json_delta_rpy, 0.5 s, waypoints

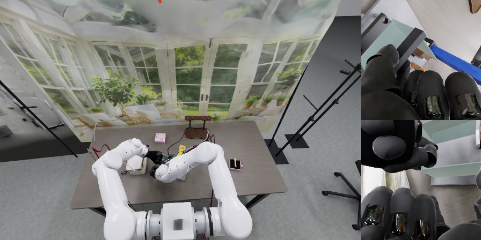R 395 120 141, 69 -35 -64, 1 -88 48, 72, tips -46 -107 209, -32 -196 207, -10 -118 108, 4 -116 106, 15 -113 97. L 472 136 128, 25 -8 -96, -34 -94 -1, 8, tips -5 148 194, 0 150 178, -8 128 111, 4 125 96, 20 119 86. Camera -103 -8 1268, 65 -3 -76, -5 -100 -1

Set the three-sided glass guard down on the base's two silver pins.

{"right": {"position": {"x": 0.6, "y": -0.2, "z": 0.1}, "rotation": {"roll": 0.1, "pitch": 0.0, "yaw": -0.2}, "grip": 0.77, "thumb": {"thumb_x": 0.4, "thumb_y": -0.3, "thumb_z": 0.0}, "index": {"index_x": 0.4, "index_y": 0.4, "index_z": 0.0}, "middle": {"middle_x": 0.1, "middle_y": 0.1, "middle_z": 0.1}, "ring": {"ring_x": 0.1, "ring_y": 0.0, "ring_z": 0.1}, "little": {"little_x": -0.2, "little_y": -0.1, "little_z": -0.2}}, "left": {"position": {"x": 0.1, "y": -0.4, "z": -7.2}, "rotation": {"roll": 0.0, "pitch": -0.1, "yaw": 0.0}, "grip": 0.00, "thumb": {"thumb_x": -0.3, "thumb_y": 0.3, "thumb_z": -0.1}, "index": {"index_x": 0.0, "index_y": 0.1, "index_z": 0.1}, "middle": {"middle_x": -0.2, "middle_y": 0.1, "middle_z": -0.2}}}
